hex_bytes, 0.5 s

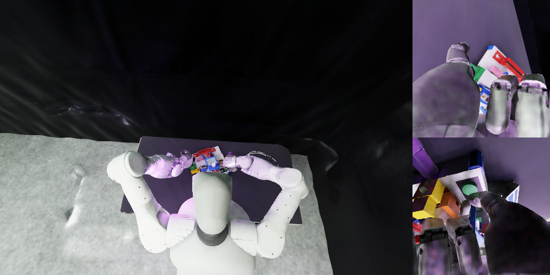R 162 1247 533, -12 99 7, 76 14 -64, 3, tips -34 -89 192, -31 -96 190, -18 -75 99, 1 -78 91, 19 -87 80. L -113 1150 560, -25 69 68, 94 0 35, 81, tips -55 52 200, -56 146 200, -17 75 101, 3 76 93, 21 82 84. Camera 1324, 2 85 53, 100 -2 0

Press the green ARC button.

7FA7D46BE7F07FB7FF90D7BE8948527CD766850800800800800800800800800800800800800800800800207800800800800800800800800800800800800800800800
